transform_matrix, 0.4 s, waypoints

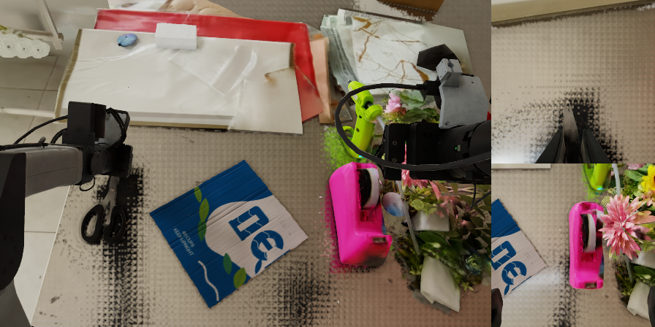R 280 -279 316, 48 0 -88, 0 -100 -1, 98. L 456 208 14, 58 -6 -81, -12 -99 -1, 13. Camera 10 -3 714, 53 -9 -84, -1 -100 9
right matrix: 0.878 -0.005 0.479 0.280 -0.008 -1.000 0.005 -0.279 0.479 -0.008 -0.878 0.316; gripper: 0.098
left matrix: 0.807 -0.121 0.578 0.456 -0.104 -0.993 -0.063 0.208 0.582 -0.009 -0.813 0.014; gripper: 0.013

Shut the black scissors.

right matrix: 0.878 -0.004 0.480 0.280 -0.008 -1.000 0.005 -0.279 0.479 -0.008 -0.878 0.316
left matrix: 0.811 -0.122 0.572 0.453 -0.104 -0.992 -0.065 0.207 0.576 -0.007 -0.817 0.016; gripper: 0.055
